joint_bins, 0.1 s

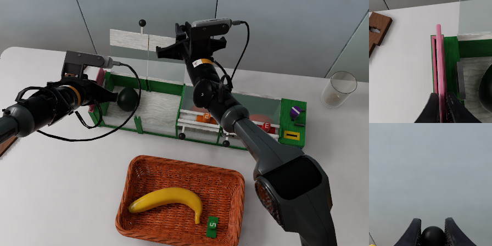R joints 36 137 -105 41 -17 -30, 592 41 215, 88 41 -23, 39 -91 -14, 18. L joints -10 105 -58 45 13 -50, 451 248 128, 59 -3 -81, -6 -100 -1, 3. Camera 20 -35 939, 41 5 -91, 12 -99 0

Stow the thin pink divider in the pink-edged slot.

128 128 128 128 128 128 28 129 129 130 140 124 115 0
